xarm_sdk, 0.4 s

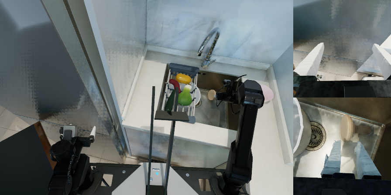R 510 -424 -109, 60 11 -79, 9 -99 -7, 30. L 142 336 148, 93 4 -36, 2 -100 -5, 101. Camera -125 50 866, 52 1 -85, 4 -100 1
right.set_servo_cartesian([510.0, -423.9, -108.7, -175.0, -37.2, 2.3])
right.set_gripper_position(252)
left.set_servo_cartesian([142.4, 335.7, 147.9, -171.6, -68.9, -6.8])
left.set_gripper_position(850)

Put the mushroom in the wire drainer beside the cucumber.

right.set_servo_cartesian([517.2, -422.6, -114.9, -174.8, -36.9, 2.2])
right.set_gripper_position(418)
